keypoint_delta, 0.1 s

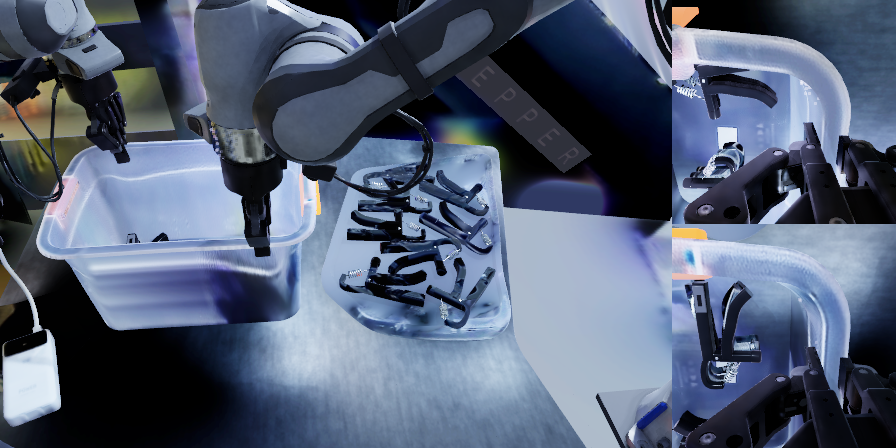R -104 528 549, 0 100 1, 9 1 -100, 15. L -365 528 774, 12 99 1, -9 0 100, 15. Camera 725, 0 67 75, 100 0 0

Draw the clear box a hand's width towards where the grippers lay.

R502497491502501487500501515 L501497494502499486499500515
